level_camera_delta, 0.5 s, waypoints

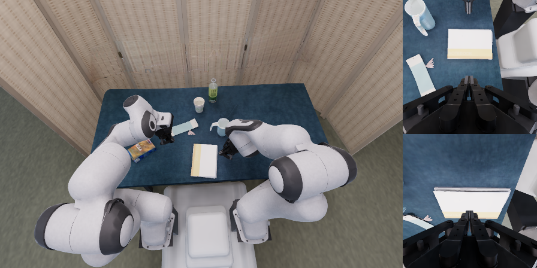R 96 1062 481, -57 82 3, -5 0 -100, 1. L -171 920 493, 34 94 -2, -5 0 -100, 1. Camera 1174, -2 87 50, 100 2 0

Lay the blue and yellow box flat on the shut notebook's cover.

R470500510500501499540 L480510500500494500540
